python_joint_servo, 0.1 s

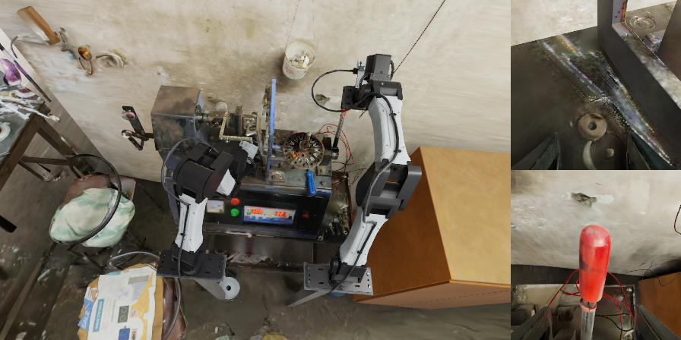R joints -2 114 116 -53 -1 -2, 521 -244 570, 62 0 -78, 0 -100 0, 54. L joints -20 118 36 54 0 1, 421 73 337, 83 -31 -47, -36 -93 -1, 44. Camera -150 33 1266, 48 2 -88, 8 -100 2
right.servo_j([-0.039, 1.995, 2.023, -0.930, -0.024, -0.027])
right.gripper.move(0.054)
left.servo_j([-0.356, 2.055, 0.622, 0.942, 0.005, 0.011])
left.gripper.move(0.044)

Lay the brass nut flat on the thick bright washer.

right.gripper.move(0.055)
left.servo_j([-0.356, 1.917, 0.480, 0.947, -0.008, -0.003])
